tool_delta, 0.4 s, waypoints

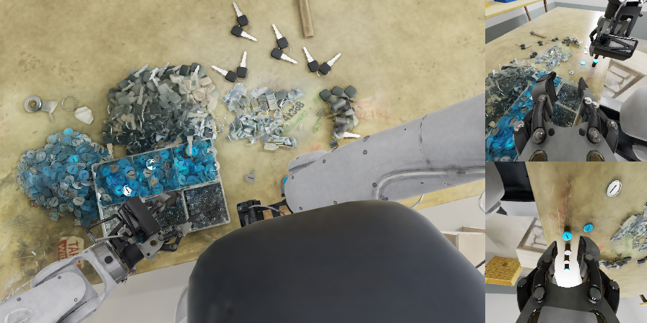R 109 851 64, -1 100 0, -24 0 97, 38. L -101 784 53, 75 25 61, 63 0 -78, 38. Camera 920, 0 99 17, 100 0 0

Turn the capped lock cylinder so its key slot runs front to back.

R499499529500500500500 L500500500500500500501
